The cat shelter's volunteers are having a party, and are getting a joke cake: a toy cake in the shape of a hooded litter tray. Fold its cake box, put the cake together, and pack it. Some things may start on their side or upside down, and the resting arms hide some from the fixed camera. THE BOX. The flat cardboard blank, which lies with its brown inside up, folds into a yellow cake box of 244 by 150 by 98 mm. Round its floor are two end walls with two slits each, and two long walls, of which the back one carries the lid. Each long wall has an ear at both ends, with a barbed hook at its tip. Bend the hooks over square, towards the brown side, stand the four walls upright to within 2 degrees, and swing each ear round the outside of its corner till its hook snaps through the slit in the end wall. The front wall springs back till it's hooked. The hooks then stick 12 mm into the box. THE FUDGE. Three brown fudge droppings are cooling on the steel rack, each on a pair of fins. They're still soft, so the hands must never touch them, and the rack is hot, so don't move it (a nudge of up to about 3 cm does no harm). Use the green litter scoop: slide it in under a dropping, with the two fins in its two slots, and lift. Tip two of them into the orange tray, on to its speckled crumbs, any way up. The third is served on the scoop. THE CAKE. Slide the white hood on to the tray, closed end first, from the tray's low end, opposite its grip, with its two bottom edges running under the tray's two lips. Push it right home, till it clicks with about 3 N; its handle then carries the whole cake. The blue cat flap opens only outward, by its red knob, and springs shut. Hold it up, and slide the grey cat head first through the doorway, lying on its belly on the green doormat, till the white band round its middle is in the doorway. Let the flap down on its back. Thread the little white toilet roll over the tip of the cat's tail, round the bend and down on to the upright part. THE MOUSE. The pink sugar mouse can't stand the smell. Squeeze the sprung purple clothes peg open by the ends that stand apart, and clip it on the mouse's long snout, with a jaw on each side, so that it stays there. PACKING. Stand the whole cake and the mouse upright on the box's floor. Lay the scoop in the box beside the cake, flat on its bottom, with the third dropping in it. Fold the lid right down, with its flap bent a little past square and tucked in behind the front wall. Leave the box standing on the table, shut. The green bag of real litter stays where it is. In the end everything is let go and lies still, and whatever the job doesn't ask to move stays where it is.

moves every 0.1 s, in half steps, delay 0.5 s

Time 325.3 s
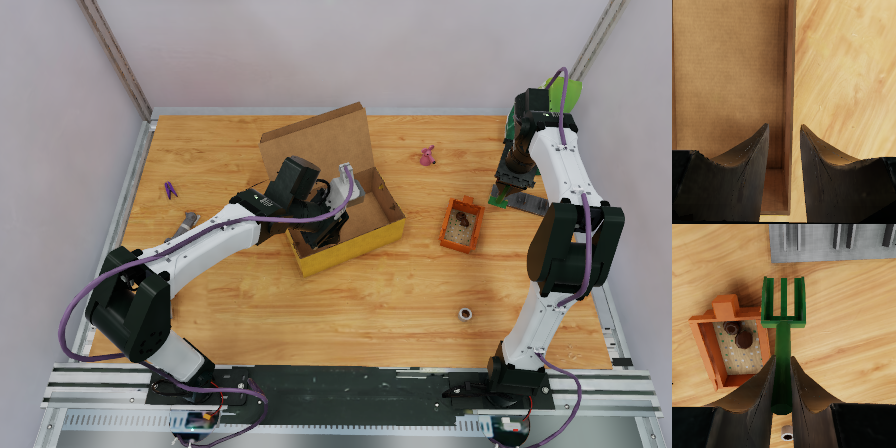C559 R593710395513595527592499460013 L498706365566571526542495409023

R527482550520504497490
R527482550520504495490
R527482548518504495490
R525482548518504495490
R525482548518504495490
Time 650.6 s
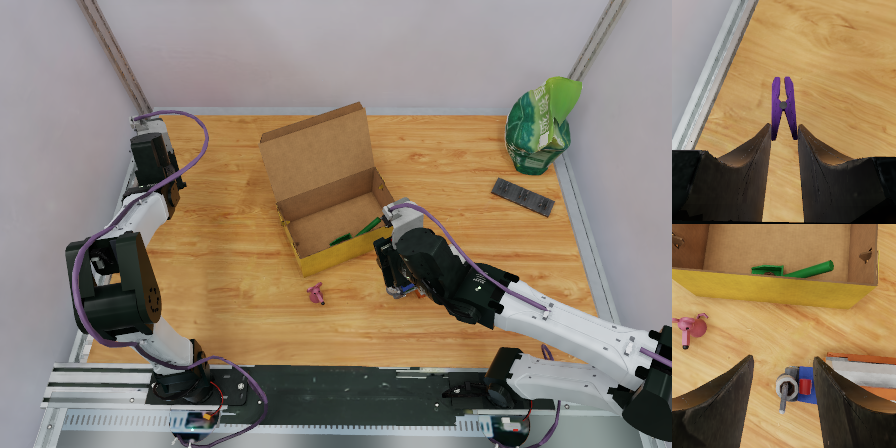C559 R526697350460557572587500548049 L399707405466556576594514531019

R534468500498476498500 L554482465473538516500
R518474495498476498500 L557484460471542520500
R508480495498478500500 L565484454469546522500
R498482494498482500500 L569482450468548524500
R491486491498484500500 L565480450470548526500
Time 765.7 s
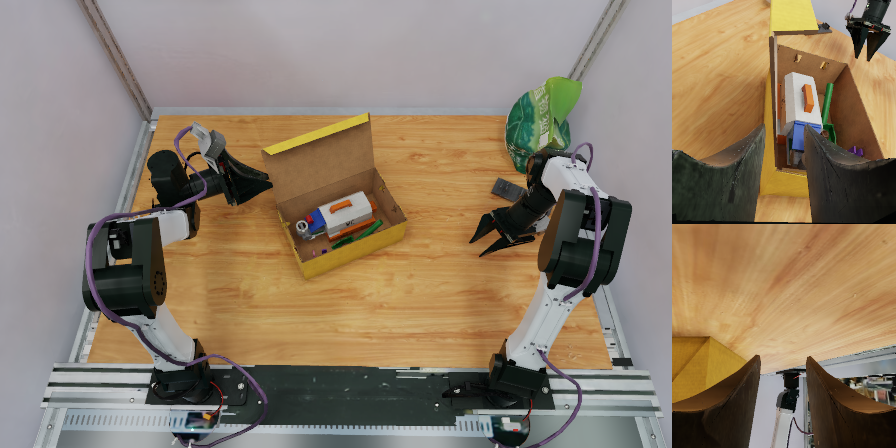C559 R577725366462591482540499408038 L462693393592500538536470412029

L509500519498494500500
L505500518498494500500
L503500516498494500500
L499500514498494500500
L497500512498494500500
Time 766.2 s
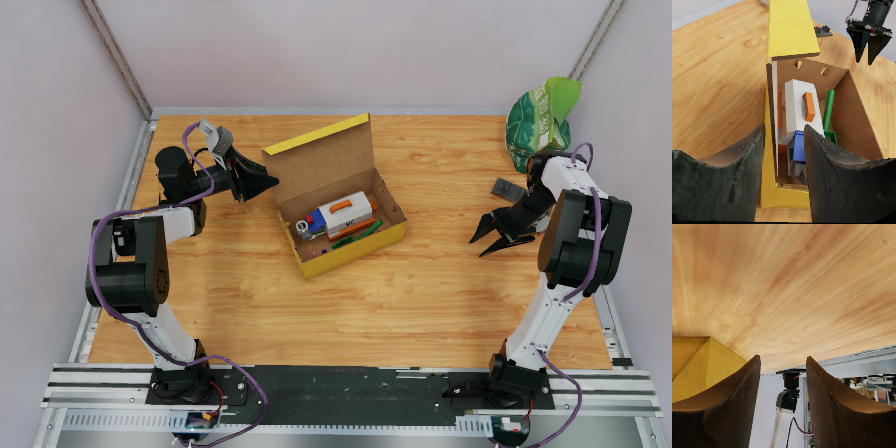C559 R577725366462591482540499408038 L465692394593499538536471411029

L497500512498494500500
L497500512498494500500
L497500512498494500500
L497500512498494500500
L497500510498494500500
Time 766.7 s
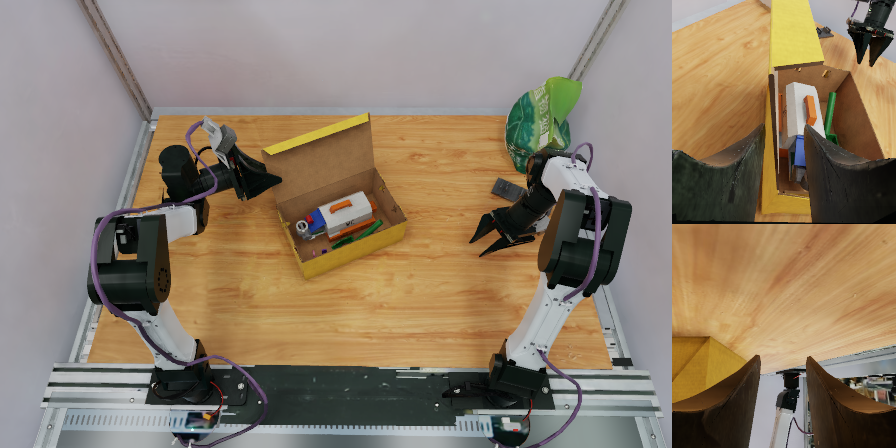C559 R577725366462591482540499408038 L466692395592499538536471412029

L499500510
L500500506
L500502504
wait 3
L500502502498498500470
L500502502498500500470
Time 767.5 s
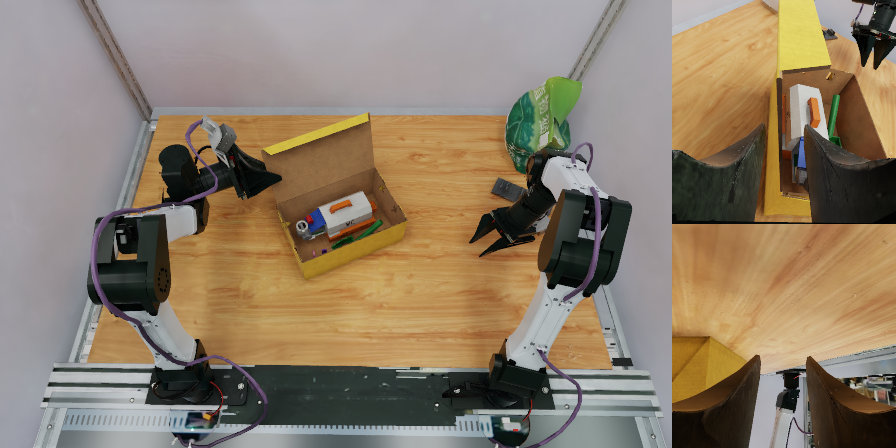C559 R577725366462591482540499408038 L466692396592499540538471412029

L500500502498500500481
hold
hold
hold
L505498492506502502498
L505498488510502505498
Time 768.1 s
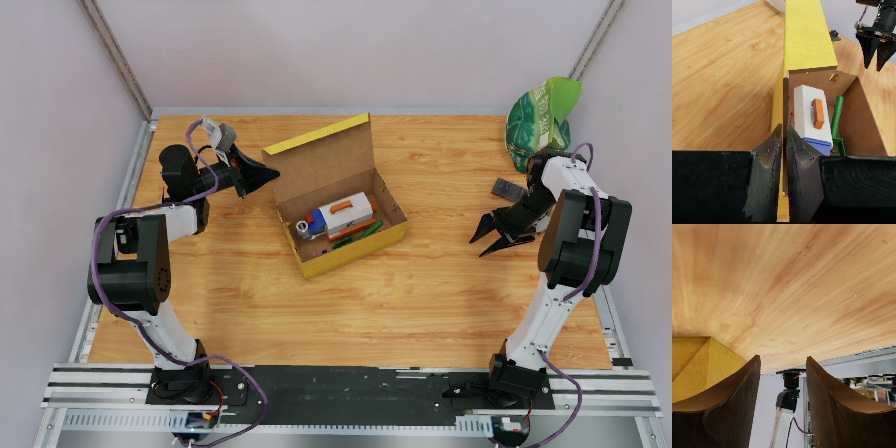C559 R577725366462591482540499408038 L466692397591500541539470413002

L509496479523502510498
L514494469537500516498
L519494455551500521498
L521496449558500526498
L521498447560500528498
L521502451562500528498
L519506451562502528498
L519508453562502528498
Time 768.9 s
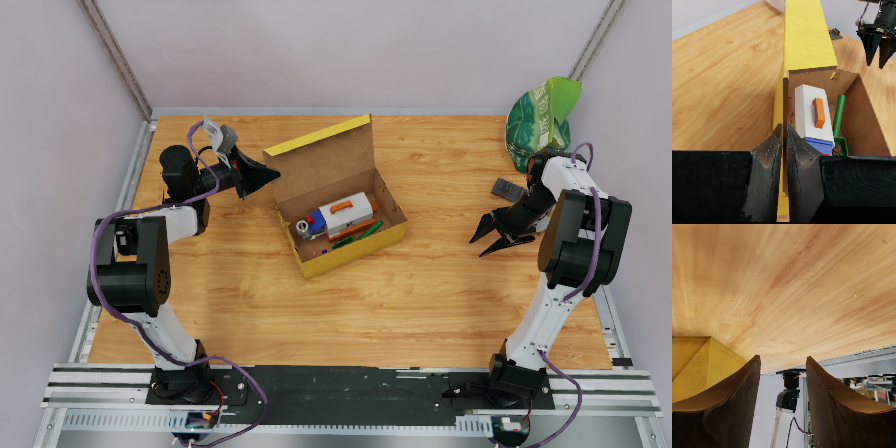C559 R577725366462591482540499408038 L466691396591500541540477411002

L517512455562502528498
L517514455564500528498
L517518455564500528498
L515520457564500528498
L515524459564500528498
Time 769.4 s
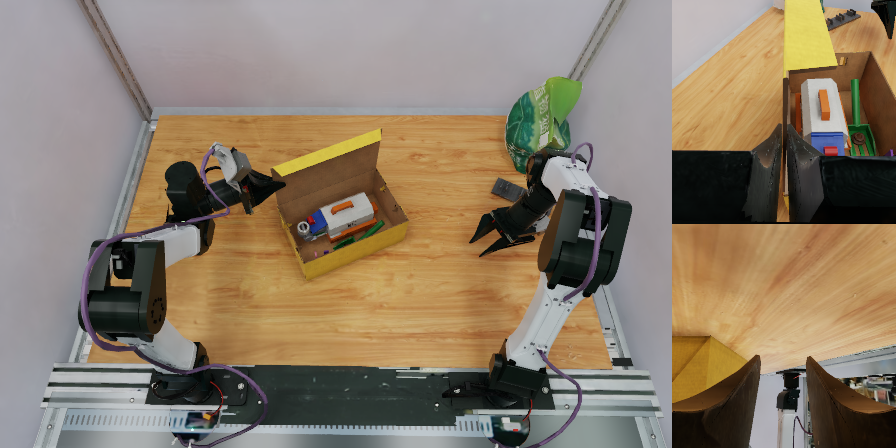C559 R577725366462591482540499408038 L470691388591500542542513410002

L513526461562500528498
L510528463562500528498
L510530465562500528498
L508532466560498528498
L506532470556498526498
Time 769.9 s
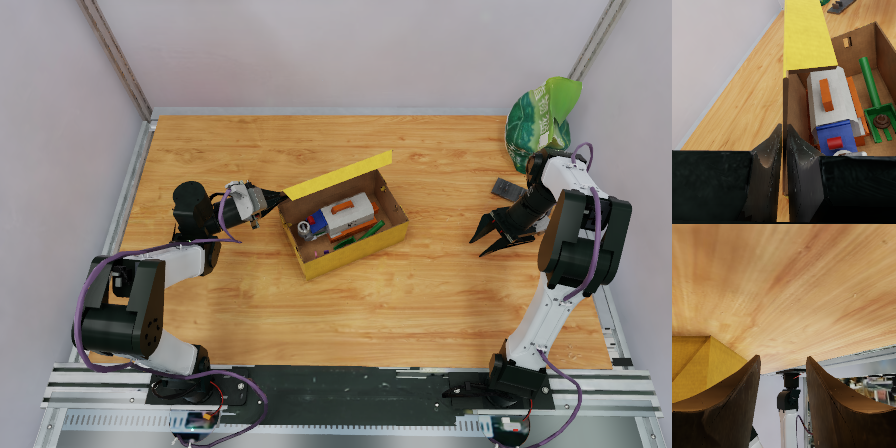C559 R577725366462591482540499408038 L473693381591500541536547420002

L503528478549498521498
L501524482543498519498
L499522484539498517498
L499522484537498516498
L497520484533498514498
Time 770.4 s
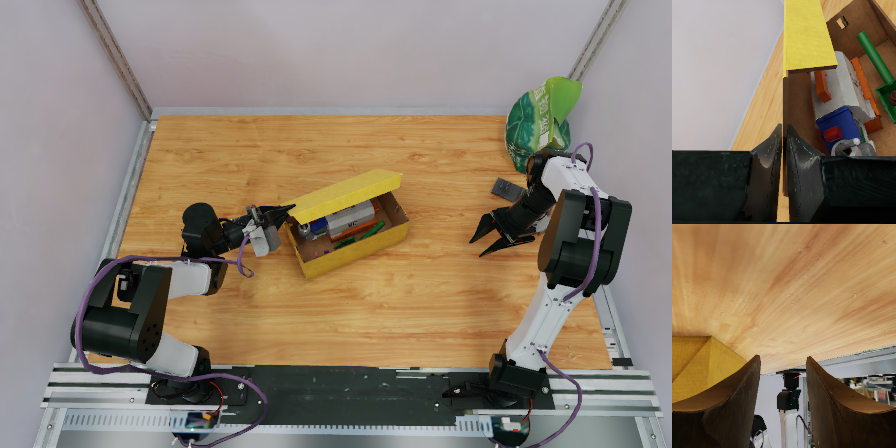C559 R577725366462591482540499408038 L476697376592500540528572436002

L497518486531496514498
L497516486529496512498
L495512488523496510498
L495508490518496507498
L493506491514496505498
